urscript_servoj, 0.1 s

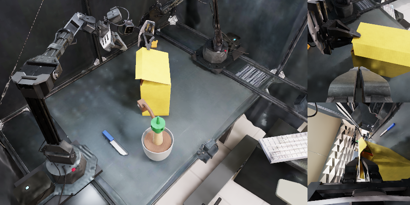R joints -47 16 23 87 93 -56, 117 -71 238, -72 70 0, 21 21 -95, 3. L joints 38 7 -4 -44 71 76, 164 19 274, -37 -61 -70, -86 51 1, 0. Camera -510 512 918, 45 -44 -78, -71 -71 0
servoj([-0.8259, 0.2722, 0.3989, 1.5262, 1.6219, -0.9825]) # right
rq_move(245) # right
servoj([0.6672, 0.1298, -0.0657, -0.7607, 1.2352, 1.3290]) # left
rq_move(255) # left

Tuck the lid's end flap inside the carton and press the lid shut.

servoj([-0.8271, 0.2650, 0.3878, 1.5228, 1.6177, -0.9802]) # right
rq_move(255) # right
